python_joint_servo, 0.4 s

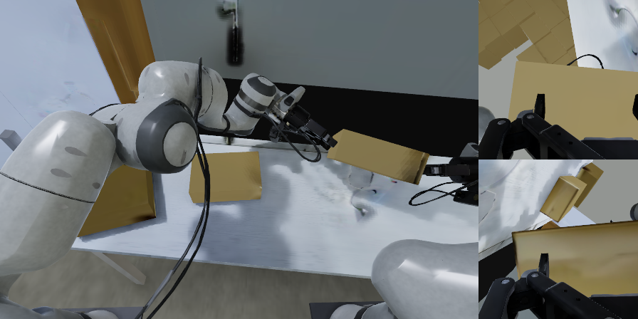R joints -54 39 -2 -105 43 73 -101, 385 -524 158, 12 97 -20, -56 23 80, 88. L joints -23 69 -22 -57 -57 99 66, 471 -318 158, -63 -75 -22, 56 -23 -80, 88. Camera -6 3 711, 61 -5 -79, -2 -100 4
right.servo_j([-0.938, 0.675, -0.029, -1.828, 0.755, 1.282, -1.758])
right.gripper.move(0.088)
left.servo_j([-0.394, 1.197, -0.381, -0.992, -0.992, 1.736, 1.160])
left.gripper.move(0.088)

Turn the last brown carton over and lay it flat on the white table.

right.servo_j([-0.901, 0.596, -0.003, -1.897, 0.688, 1.436, -1.989])
right.gripper.move(0.087)
left.servo_j([-0.461, 1.149, -0.337, -0.997, -0.880, 1.818, 1.337])
